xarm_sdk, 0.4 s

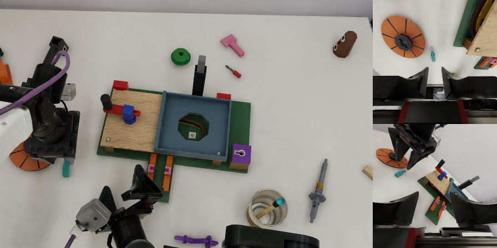R 231 121 104, 92 39 1, 31 -75 58, 90. L 294 256 74, 17 0 -99, -1 -100 0, 38. Camera -12 22 863, 44 -4 -90, -1 -100 4
right.set_servo_cartesian([231.1, 120.8, 103.9, 89.0, -54.6, 113.5])
right.set_gripper_position(839)
left.set_servo_cartesian([294.0, 256.4, 73.7, -179.8, -9.9, -0.8])
left.set_gripper_position(354)

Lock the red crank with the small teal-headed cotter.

right.set_servo_cartesian([231.1, 120.8, 103.9, 88.9, -54.7, 113.6])
right.set_gripper_position(850)
left.set_servo_cartesian([297.4, 259.6, 64.8, -179.9, -14.6, 4.6])
left.set_gripper_position(353)
